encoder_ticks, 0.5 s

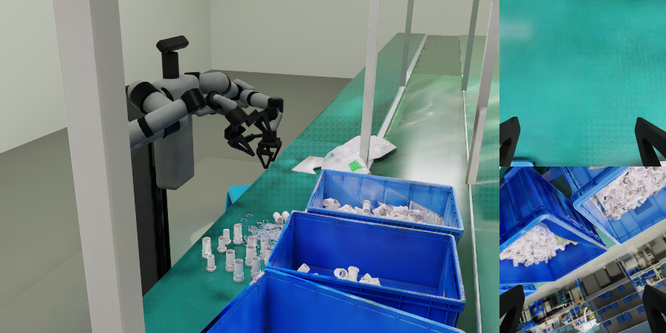R joints 23 77 71 -144 -9 -29 -74, 419 -268 361, 70 2 -71, 38 84 39, 89. L joints -4 73 -7 -142 -25 -49 -92, 309 176 140, 1 -1 -100, -1 100 -1, 89. Camera 894 -1727 848, -31 89 -34, 94 33 0
2313,2929,2852,412,1947,1715,1204,89,2006,2877,1970,433,1767,1486,1004,89

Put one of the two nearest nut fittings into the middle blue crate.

2191,2995,2533,403,1742,1792,1287,89,2006,2877,1970,433,1767,1486,1004,89
